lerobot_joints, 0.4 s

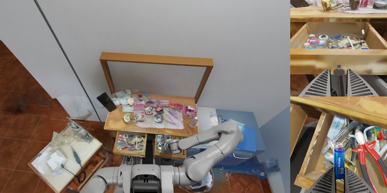R joints 33 -58 -160 -156 128 6 -57, 268 -141 -26, 22 10 -97, 21 -98 -5, 18. L joints 156 46 24 -136 -12 -8 42, 209 153 -62, 84 -9 -53, -10 -99 0, 35. Camera -130 -16 1334, 56 2 -83, 1 -100 -2
{"right_j1.pos": 32.8, "right_j2.pos": -58.0, "right_j3.pos": -160.1, "right_j4.pos": -156.4, "right_j5.pos": 128.5, "right_j6.pos": 6.1, "right_j7.pos": -57.0, "right_grip.pos": 15, "left_j1.pos": 156.2, "left_j2.pos": 45.5, "left_j3.pos": 24.1, "left_j4.pos": -136.3, "left_j5.pos": -11.7, "left_j6.pos": -7.6, "left_j7.pos": 41.7, "left_grip.pos": 29}

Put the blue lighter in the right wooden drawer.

{"right_j1.pos": 31.3, "right_j2.pos": -56.7, "right_j3.pos": -160.5, "right_j4.pos": -156.0, "right_j5.pos": 127.2, "right_j6.pos": 8.0, "right_j7.pos": -57.0, "right_grip.pos": 28, "left_j1.pos": 156.2, "left_j2.pos": 45.5, "left_j3.pos": 24.1, "left_j4.pos": -136.3, "left_j5.pos": -11.7, "left_j6.pos": -7.6, "left_j7.pos": 41.7, "left_grip.pos": 30}
